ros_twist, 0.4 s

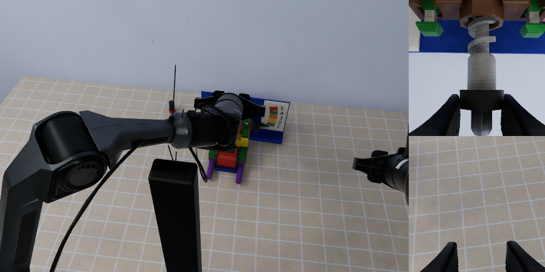R 289 -317 207, 71 -6 -70, -8 -100 0, 37. L 446 -19 187, 87 -4 -50, 4 100 -1, 28. Camera -191 -49 766, 67 10 -74, 15 -99 0

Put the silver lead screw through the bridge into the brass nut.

right_twist: {linear: {x: 0.000, y: 0.000, z: 0.000}, angular: {x: 0.00, y: 0.00, z: 0.00}}
right_gripper: {position: 0.036}
left_twist: {linear: {x: 0.001, y: 0.002, z: -0.023}, angular: {x: 0.00, y: 0.00, z: 0.00}}
left_gripper: {position: 0.015}
